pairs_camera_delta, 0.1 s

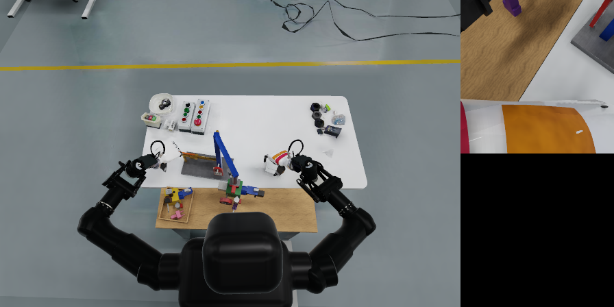R 184 69 1170, -49 61 62, -51 -78 36, 72, tips -72 97 181, -79 191 199, -69 120 144, -87 119 134, -108 124 126. L -276 46 1177, -4 55 84, 58 -67 47, 89, tips -2 117 175, -3 226 176, 17 144 132, 32 153 122, 53 161 116. Camera 1237, -1 -44 -90

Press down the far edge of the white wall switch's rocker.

R: position x=+21 y=+4 z=+27 rotation rx=+1.6 ry=+4.4 rz=-2.2 grip=+8 thumb thumb_x=+0 thumb_y=-1 thumb_z=+0 index index_x=+0 index_y=+2 index_z=+0 | L: position x=+0 y=+0 z=+0 rotation rx=+0.0 ry=+0.1 rz=+0.1 grip=+4 thumb thumb_x=+0 thumb_y=+0 thumb_z=+0 index index_x=+0 index_y=-1 index_z=+0
